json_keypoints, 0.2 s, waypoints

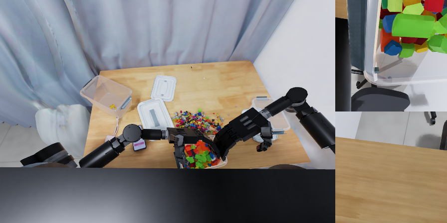R 322 -400 193, -95 5 -30, 28 50 -82, 115, tips -36 84 168, 61 207 224, 58 235 200, 57 252 166. L 259 -113 185, -78 -59 21, -23 58 78, 118, tips -32 -92 164, 56 -218 211, 50 -244 186, 48 -261 153. Base. Camera 114 1 904, 50 1 -86, 1 -100 0
{"right": {"points": [436.1, -406.1, 228.6, 302.5, -433.2, 248.3, 340.9, -366.1, 137.4], "thumb": [-35.9, 84.4, 168.1], "index": [61.0, 207.0, 224.3], "middle": [58.2, 234.9, 199.9], "ring": [57.0, 251.8, 166.1]}, "left": {"points": [352.8, -42.3, 160.3, 243.0, -72.5, 238.9, 274.7, -152.8, 131.6], "thumb": [-31.8, -91.9, 164.3], "index": [56.0, -217.9, 211.4], "middle": [50.5, -244.2, 186.0], "ring": [48.0, -261.3, 153.0]}, "base": [0.0, 0.0, 0.000]}

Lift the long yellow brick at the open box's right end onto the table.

{"right": {"points": [436.5, -406.4, 227.2, 303.0, -433.7, 247.5, 340.7, -365.8, 136.9], "thumb": [-35.6, 84.5, 168.1], "index": [61.2, 207.1, 224.3], "middle": [58.4, 235.0, 200.0], "ring": [56.9, 252.0, 166.2]}, "left": {"points": [355.9, -42.7, 159.0, 245.6, -70.6, 237.5, 275.9, -151.9, 131.1], "index": [56.6, -218.0, 211.5], "middle": [50.3, -244.1, 186.0], "ring": [47.8, -261.4, 153.1]}}
